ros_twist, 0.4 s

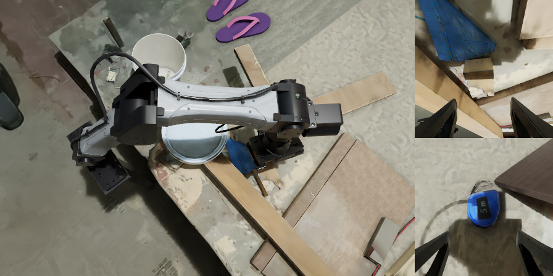R 463 -553 81, 13 -60 -79, -97 -23 1, 81. L 348 -1 101, -6 -24 -97, 95 -32 2, 65. Camera 141 2 744, 18 21 -96, 78 -62 1

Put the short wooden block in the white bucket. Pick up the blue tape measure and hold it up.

right_twist: {linear: {x: 0.000, y: 0.000, z: 0.000}, angular: {x: 0.00, y: 0.00, z: 0.00}}
right_gripper: {position: 0.082}
left_twist: {linear: {x: 0.000, y: 0.000, z: -0.001}, angular: {x: 0.01, y: 0.00, z: 0.00}}
left_gripper: {position: 0.066}
